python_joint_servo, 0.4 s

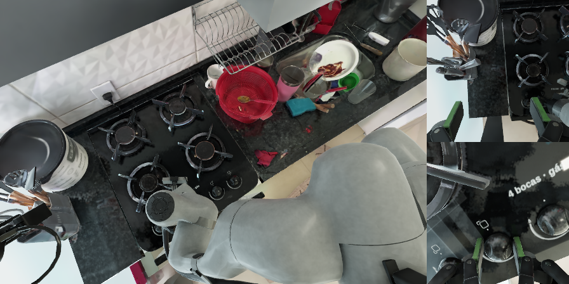R joints 89 40 -22 -119 31 154 73, 251 103 11, 2 0 -100, -46 -89 -1, 40. L joints -5 -61 -9 -161 -4 126 -6, 346 336 430, 44 -1 -90, -2 -100 0, 85. Camera 139 24 904, 30 -18 -93, -52 -86 0
right.servo_j([1.550, 0.699, -0.386, -2.070, 0.537, 2.683, 1.272])
right.gripper.move(0.040)
left.servo_j([-0.089, -1.071, -0.155, -2.814, -0.070, 2.204, -0.111])
left.gripper.move(0.085)

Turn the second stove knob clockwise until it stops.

right.servo_j([1.580, 0.714, -0.414, -2.052, 0.577, 2.646, 1.424])
right.gripper.move(0.065)
